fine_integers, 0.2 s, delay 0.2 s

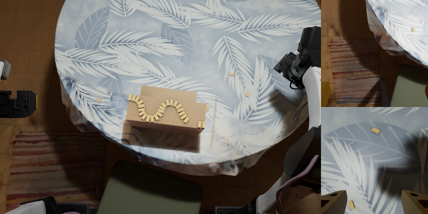R 454 -452 155, 37 -26 -89, -66 -75 -5, 54. L 276 358 308, 45 1 -89, 0 -100 -2, 94. Camera 30 -31 910, 37 1 -93, 2 -100 0
45432,-45162,15537,27521,-10497,6916,5358,27638,35794,30836,-30430,87,-7160,9400

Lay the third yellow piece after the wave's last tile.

50064,-48459,12888,25957,-12862,7232,4479,27638,35794,30837,-30430,88,-7161,9400
